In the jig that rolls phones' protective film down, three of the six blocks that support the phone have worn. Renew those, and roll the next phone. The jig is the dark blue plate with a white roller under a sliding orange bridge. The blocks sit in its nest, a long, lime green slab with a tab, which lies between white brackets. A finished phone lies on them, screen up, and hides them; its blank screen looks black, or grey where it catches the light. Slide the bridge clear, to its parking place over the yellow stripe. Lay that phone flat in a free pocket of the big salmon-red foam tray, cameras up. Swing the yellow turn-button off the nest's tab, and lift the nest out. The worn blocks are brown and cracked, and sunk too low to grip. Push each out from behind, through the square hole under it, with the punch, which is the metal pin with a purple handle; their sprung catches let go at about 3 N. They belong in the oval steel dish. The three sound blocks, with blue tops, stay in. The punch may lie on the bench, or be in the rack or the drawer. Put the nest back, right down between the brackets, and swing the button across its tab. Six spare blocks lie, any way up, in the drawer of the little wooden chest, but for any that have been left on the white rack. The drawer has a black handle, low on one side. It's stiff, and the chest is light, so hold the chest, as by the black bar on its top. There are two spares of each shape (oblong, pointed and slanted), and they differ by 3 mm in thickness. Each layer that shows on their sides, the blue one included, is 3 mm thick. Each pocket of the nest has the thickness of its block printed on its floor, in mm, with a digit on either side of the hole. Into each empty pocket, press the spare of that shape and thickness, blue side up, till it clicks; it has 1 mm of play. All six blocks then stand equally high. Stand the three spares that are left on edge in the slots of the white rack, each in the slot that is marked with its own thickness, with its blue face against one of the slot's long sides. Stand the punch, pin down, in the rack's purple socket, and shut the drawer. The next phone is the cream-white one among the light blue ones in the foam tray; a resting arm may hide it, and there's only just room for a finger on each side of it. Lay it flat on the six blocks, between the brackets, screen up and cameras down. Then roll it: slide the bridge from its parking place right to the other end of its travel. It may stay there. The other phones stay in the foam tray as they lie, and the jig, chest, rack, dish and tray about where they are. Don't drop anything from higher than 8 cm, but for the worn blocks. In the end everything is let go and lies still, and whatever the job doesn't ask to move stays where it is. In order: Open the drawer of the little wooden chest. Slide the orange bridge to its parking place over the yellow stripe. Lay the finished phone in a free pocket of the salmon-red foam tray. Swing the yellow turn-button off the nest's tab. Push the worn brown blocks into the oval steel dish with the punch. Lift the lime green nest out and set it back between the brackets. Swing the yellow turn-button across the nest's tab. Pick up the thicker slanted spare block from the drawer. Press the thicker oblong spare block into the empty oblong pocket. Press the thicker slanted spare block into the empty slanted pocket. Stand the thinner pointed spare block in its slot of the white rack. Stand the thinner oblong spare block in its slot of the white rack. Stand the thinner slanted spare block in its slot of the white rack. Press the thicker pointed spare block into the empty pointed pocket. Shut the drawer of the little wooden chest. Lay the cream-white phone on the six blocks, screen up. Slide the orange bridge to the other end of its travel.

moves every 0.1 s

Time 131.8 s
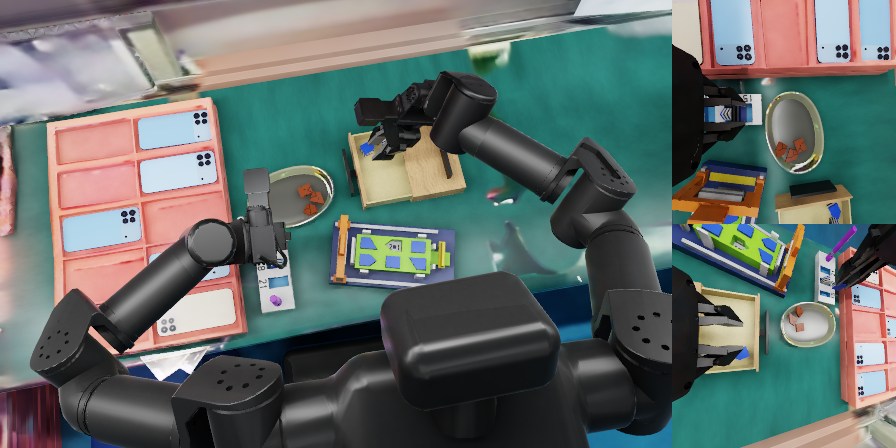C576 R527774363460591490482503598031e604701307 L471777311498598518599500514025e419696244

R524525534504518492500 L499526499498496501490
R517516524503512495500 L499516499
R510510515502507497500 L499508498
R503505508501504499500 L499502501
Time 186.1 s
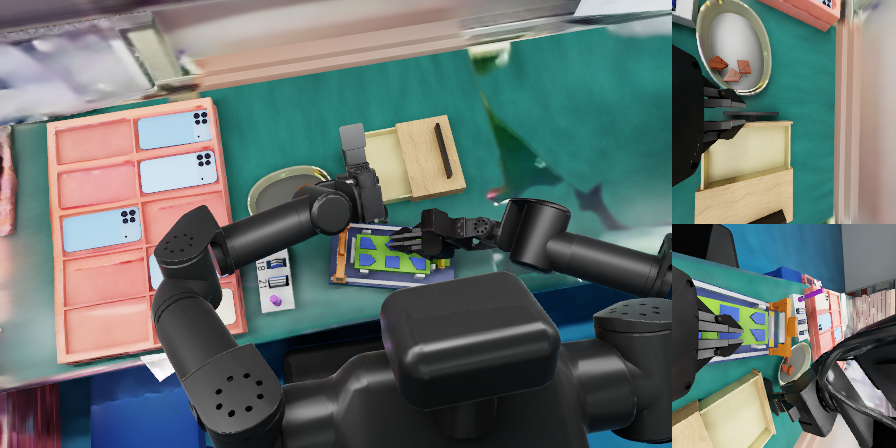C576 R536779312423564505506500600010e647705273 L514779348490588546598499521021e450705279

R504509495498500498500
R507513493498500497500
R510517492497500496500
R512520491497500495500
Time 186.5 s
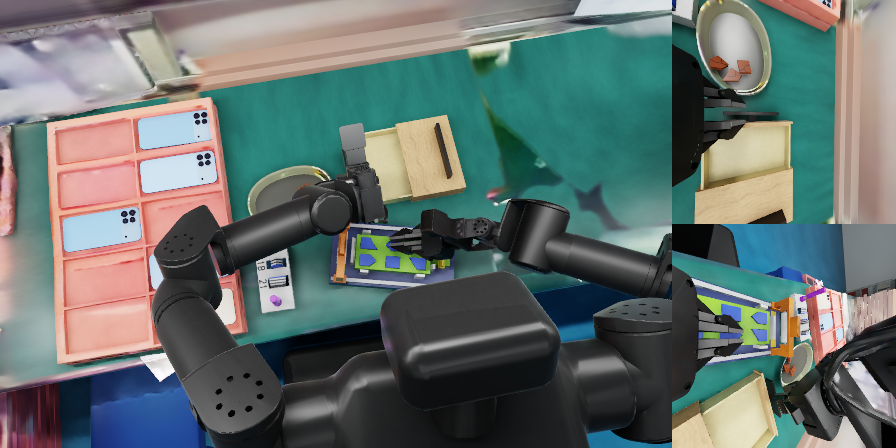C576 R537780311423564504506500600009e647706273 L514779348490588546598499521021e450705279

R508513493498500497500
R504510495499500498500
R505510495
R505510495
R505510495
R505510495
R505510495
R505510495
R505510495
R505510495
R503501496499500499500
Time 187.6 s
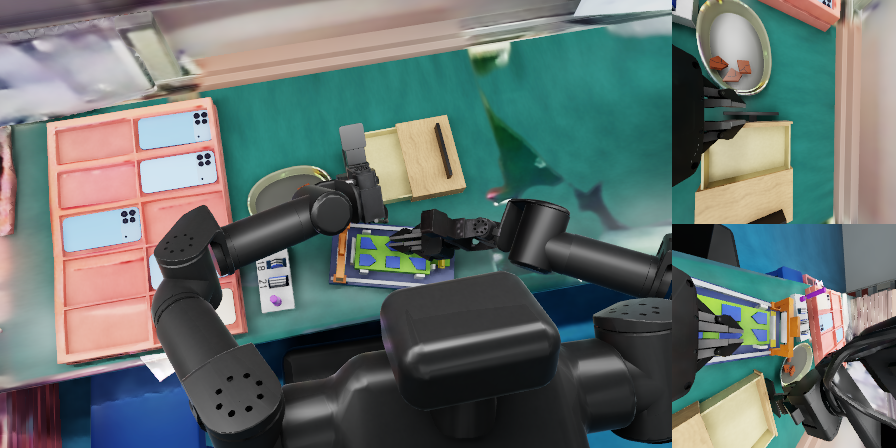C576 R536780311423564505506500600009e647706273 L514779348490588546598499521021e450705279

R500492497
R499482499499500500500
R495473505
R504475519498509497500
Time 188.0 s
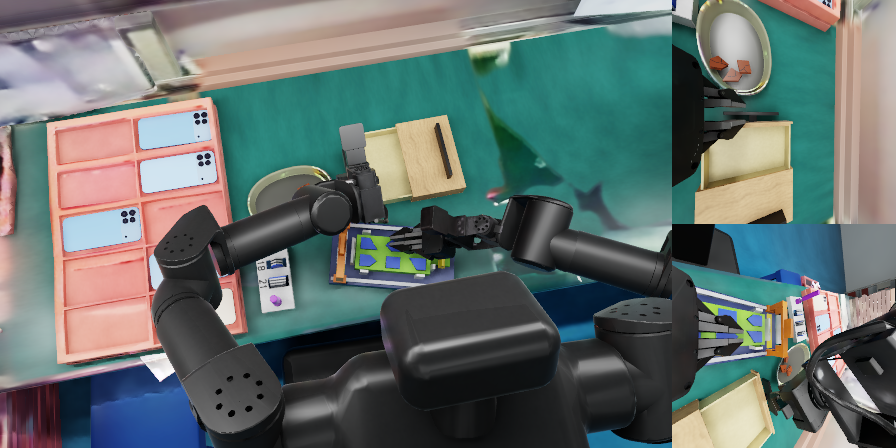C576 R537775312425566505509503600008e648704274 L514779348490588546598499521021e450705279

R512478528494516493500
R520482537493521490507
R524485543493526489507
R524488543493528490507e486514503
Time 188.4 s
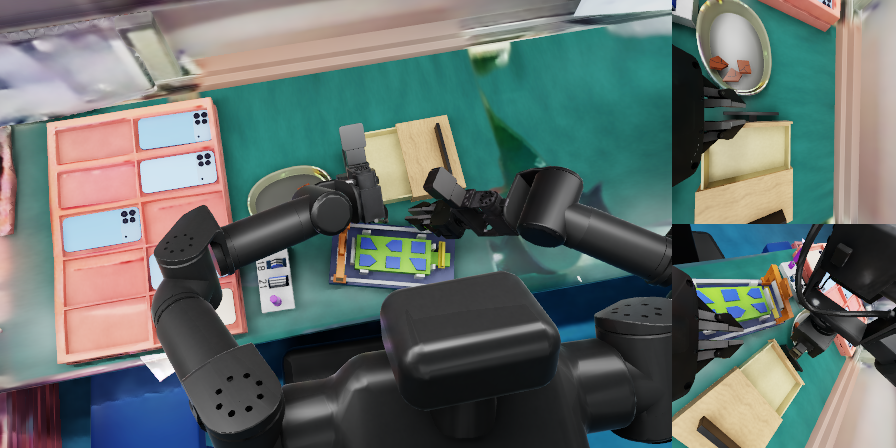C576 R546770326442579519544511589014e647703276 L514779348490588546598499521021e450705279

R523491544494528491500e480522501
R524496542495530492500
R526498542497531493500
R526501540498531494500
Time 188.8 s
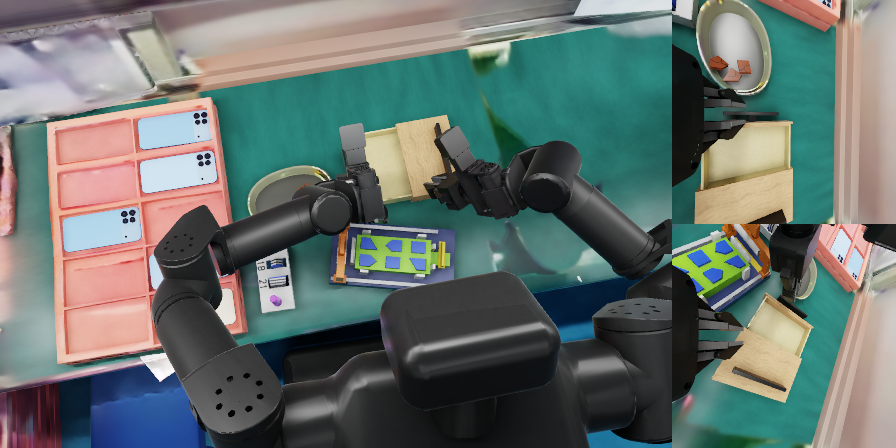C576 R558770343466587535579506561016e637713277 L514779348490588546598499521021e450705279

R527503540499531495500
R522505534500527497500
R519506530501524497500
R512505520500517498500
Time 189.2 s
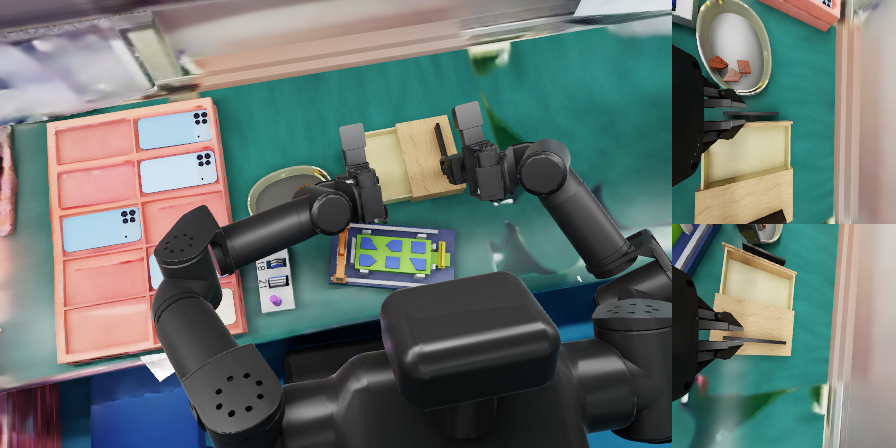C576 R567772357488589545596500527016e628719276 L514779348490588546598499521021e450705279

R506503513501511500500
R503499508501505501500
R501499502
hold
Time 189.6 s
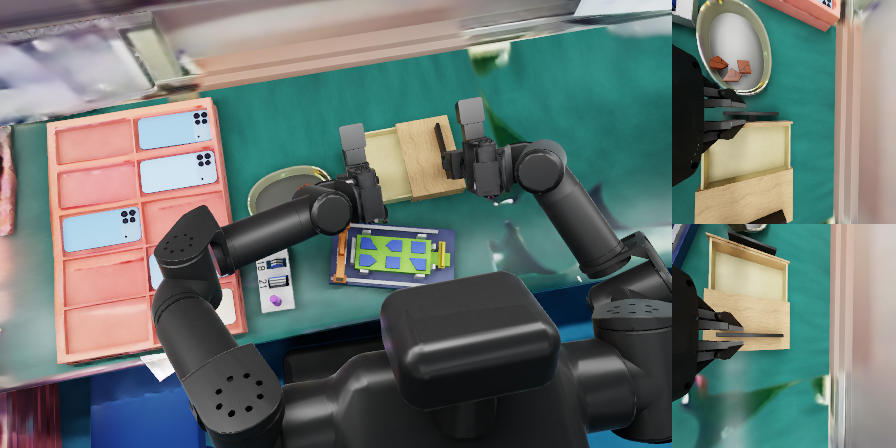C576 R568773359490588546598500521016e626720276 L514779348490588546598499521021e450705278

R500498501
R500498501
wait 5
R499507501 L500507500500500500494
R498513502 L500513499499500500494
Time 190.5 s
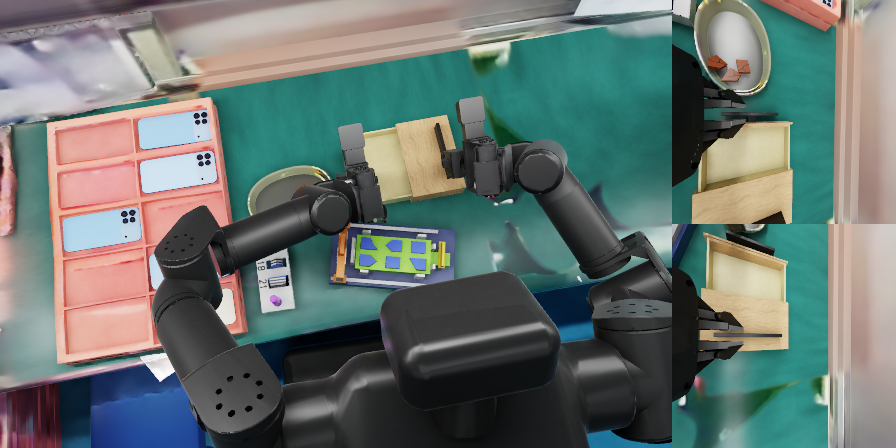C576 R568774360490588546598500521016e626720276 L513781348490588546598499522018e450706278

R498517500 L501517497499500500494
R497517499 L502517498
R498515499500500500496 L501515498
R499514498 L502513498
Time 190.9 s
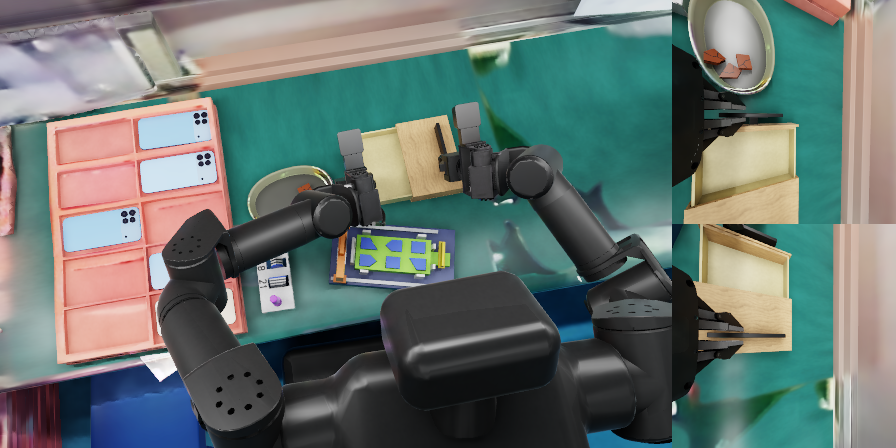C576 R568780360490588547598500521015e626721276 L513787348490588546598499522014e452707278

R499508498 L502508499
R499504498 L502503498
R499501500500500500487 L502500499500501500486
R499501500500500500487 L502500499500501500486
